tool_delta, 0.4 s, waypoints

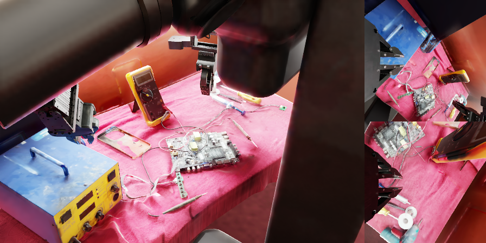R 80 591 1014, 0 100 0, 33 0 94, 23. L -218 476 612, -1 86 51, 100 -1 4, 19. Camera 677, 0 58 81, 100 0 0

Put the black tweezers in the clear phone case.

R454589512500500536501 L500500500500500500501
